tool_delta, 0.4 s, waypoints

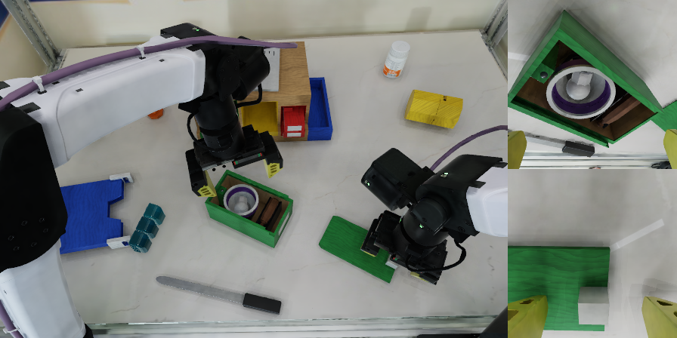R 211 602 194, 0 100 0, 87 0 -50, 61. L -46 513 306, 16 97 -15, 95 -12 28, 91. Camera 619, -4 84 54, 100 5 0

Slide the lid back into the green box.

R500500500500500500501 L515476492486479439501
